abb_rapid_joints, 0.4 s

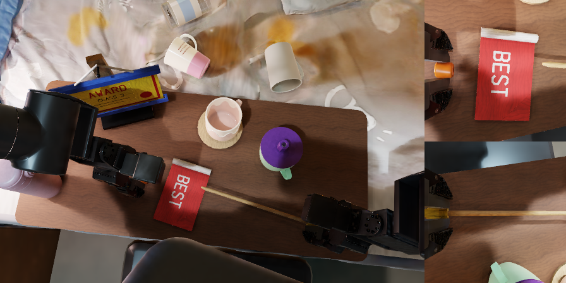R joints 68 -122 -24 -139 -65 32 -11, 214 -191 121, 6 30 -95, 98 -21 0, 15. L joints 71 134 26 -123 48 25 -11, 278 199 92, -4 -25 -97, -99 15 0, 22. Camera 164 24 925, 26 3 -97, 10 -99 0
T_ROB_R: MoveAbsJ [68.3,-122.4,-23.9,-138.7,-64.8,31.6,-11.2], vmax, fine, tool0;
T_ROB_R: g_MoveTo 14.7;
T_ROB_L: MoveAbsJ [70.8,133.7,25.9,-122.6,47.5,24.9,-11.5], vmax, fine, tool0;
T_ROB_L: g_MoveTo 22.3;

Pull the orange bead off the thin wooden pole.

T_ROB_R: g_MoveTo 0.0;
T_ROB_L: MoveAbsJ [72.0,134.1,26.4,-121.7,47.3,24.3,-11.1], vmax, fine, tool0;
T_ROB_L: g_MoveTo 0.5;
